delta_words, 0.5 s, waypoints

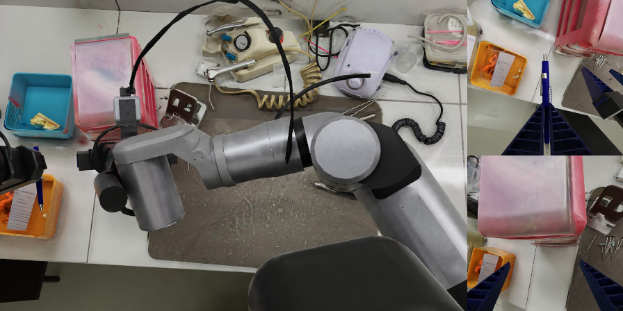R -207 903 241, -34 83 44, 94 31 15, 103. L -332 826 172, 12 97 19, 93 -17 31, 9. Camera 1072, 0 97 25, 100 0 0

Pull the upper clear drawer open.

R left 14 down 16 away 26 tipnear 12 ccw 4 tipleft 4 close 56 L right 0 close 9
